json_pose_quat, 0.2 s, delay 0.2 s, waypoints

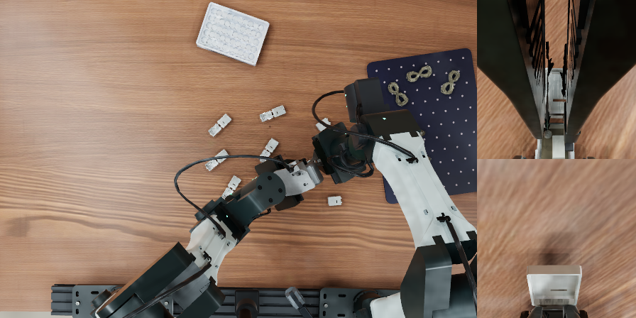R 293 -136 25, -22 37 -90, -88 -48 1, 10. L 278 -110 15, 40 -72 -56, -88 -48 0, 15. Camera 294 17 894, 0 1 -100, 2 -100 -1
{"right": {"position": [0.293, -0.136, 0.025], "rotation": [0.107, -0.837, 0.501, 0.193], "gripper": 0.010}, "left": {"position": [0.278, -0.110, 0.015], "rotation": [0.238, 0.762, -0.449, 0.402], "gripper": 0.015}}

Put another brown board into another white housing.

{"right": {"position": [0.294, -0.137, 0.025], "rotation": [0.107, -0.838, 0.499, 0.191], "gripper": 0.017}, "left": {"gripper": 0.005}}
